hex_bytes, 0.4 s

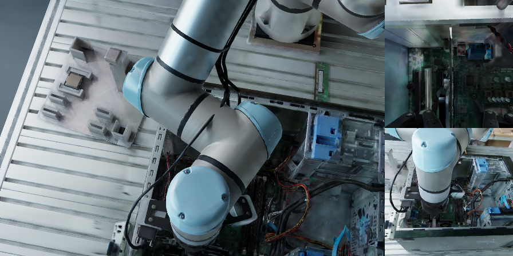R 5 833 112, 0 100 -3, 20 3 98, 52. Camera 896, 0 93 37, 100 0 0

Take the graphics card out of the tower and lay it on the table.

8027C88087EA7FF80190D
